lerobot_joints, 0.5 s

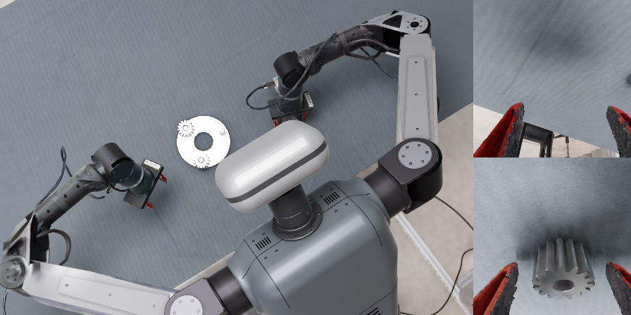R joints 14 137 -58 -13 -83 98, 278 -188 25, -25 9 -96, -31 -95 0, 64. L joints -27 133 -53 0 81 -112, 289 195 114, -25 -16 -96, 53 -85 1, 63. Camera 15 145 1600, 16 -10 -98, -54 -84 0
{"right_j1.pos": 13.9, "right_j2.pos": 137.0, "right_j3.pos": -57.7, "right_j4.pos": -13.4, "right_j5.pos": -82.6, "right_j6.pos": 98.3, "right_grip.pos": 65, "left_j1.pos": -27.4, "left_j2.pos": 133.3, "left_j3.pos": -52.5, "left_j4.pos": 0.1, "left_j5.pos": 80.6, "left_j6.pos": -111.5, "left_grip.pos": 64}

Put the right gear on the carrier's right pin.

{"right_j1.pos": 13.1, "right_j2.pos": 137.4, "right_j3.pos": -58.4, "right_j4.pos": -14.3, "right_j5.pos": -82.6, "right_j6.pos": 98.0, "right_grip.pos": 0, "left_j1.pos": -27.3, "left_j2.pos": 133.3, "left_j3.pos": -52.5, "left_j4.pos": 0.1, "left_j5.pos": 80.7, "left_j6.pos": -111.5, "left_grip.pos": 65}
